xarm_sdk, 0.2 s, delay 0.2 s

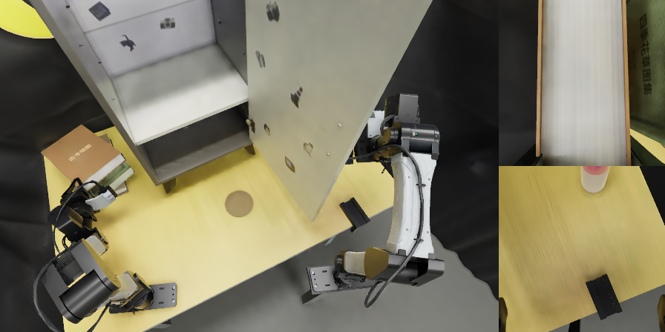R 272 -356 303, 45 0 -89, -3 -100 -2, 98. L 331 485 156, 95 27 -16, -14 -10 -99, 40. Camera -122 -19 971, 50 -3 -87, -10 -100 -2
right.set_servo_cartesian([271.8, -355.9, 302.6, -178.8, -26.9, -2.0])
right.set_gripper_position(848)
left.set_servo_cartesian([331.2, 485.4, 156.4, -99.1, -3.3, -73.9])
left.set_gripper_position(349)

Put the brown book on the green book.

right.set_servo_cartesian([271.8, -355.8, 302.7, -178.8, -26.9, -2.0])
right.set_gripper_position(850)
left.set_servo_cartesian([330.3, 484.1, 137.2, -98.3, -3.6, -74.0])
left.set_gripper_position(270)
